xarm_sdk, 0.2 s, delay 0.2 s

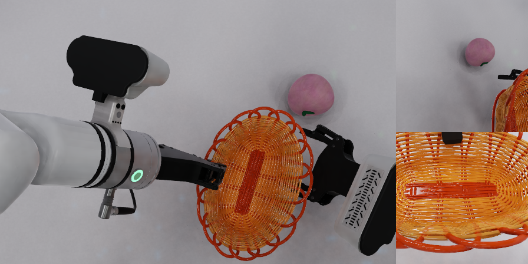R 379 -95 58, 48 60 -64, 88 -28 39, 61. L 320 17 141, 27 -53 -80, -38 -83 42, 7. Camera 105 10 781, 38 5 -93, 12 -99 0
right.set_servo_cartesian([379.0, -94.7, 58.2, 148.6, -41.6, 94.3])
right.set_gripper_position(834)
left.set_servo_cartesian([320.2, 17.0, 140.7, 152.6, -25.1, -12.1])
left.set_gripper_position(99)

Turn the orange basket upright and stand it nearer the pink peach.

right.set_servo_cartesian([401.7, -123.0, 67.2, 161.7, -43.0, 72.5])
right.set_gripper_position(850)
left.set_servo_cartesian([317.3, 12.3, 141.1, 144.5, -11.5, 11.2])
left.set_gripper_position(0)
